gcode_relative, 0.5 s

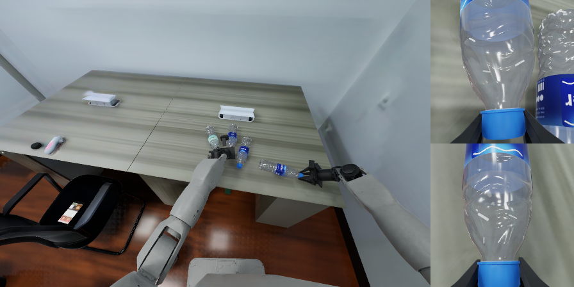R 531 -391 41, 31 62 -72, 92 -38 8, 31. L 694 -22 39, 64 -40 -66, -19 -91 37, 32. Base. Camera 157 62 766, 64 2 -77, 2 -100 -1

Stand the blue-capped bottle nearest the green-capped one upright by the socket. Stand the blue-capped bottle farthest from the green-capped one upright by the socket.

T1 G91 G1 X13.8 Y-1.1 Z25.8 A-8.0 B-8.3 C7.3 S0.0
T2 G91 G1 X19.3 Y11.5 Z37.9 A13.9 B-6.5 C-13.1 S0.0
